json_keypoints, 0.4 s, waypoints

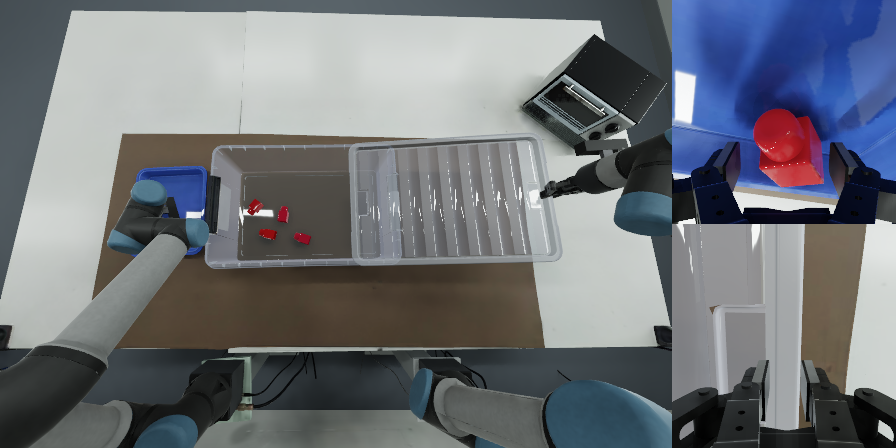R 633 -623 241, 0 -7 -100, 3 -100 7, 20. L 556 669 29, -24 60 -76, -93 -37 0, 55. Camera 434 7 863, 17 -2 -99, 0 -100 2
{"right": {"points": [633.4, -614.3, 360.8, 632.6, -603.0, 239.8, 633.9, -642.4, 242.5]}, "left": {"points": [584.8, 596.8, 120.4, 521.2, 654.6, 28.6, 591.2, 682.6, 28.7]}}

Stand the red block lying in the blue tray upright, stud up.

{"right": {"points": [633.3, -614.1, 360.6, 632.8, -612.7, 240.2, 633.5, -633.0, 241.6]}, "left": {"points": [583.8, 595.7, 114.1, 521.6, 654.3, 22.5, 588.1, 680.9, 22.3]}}
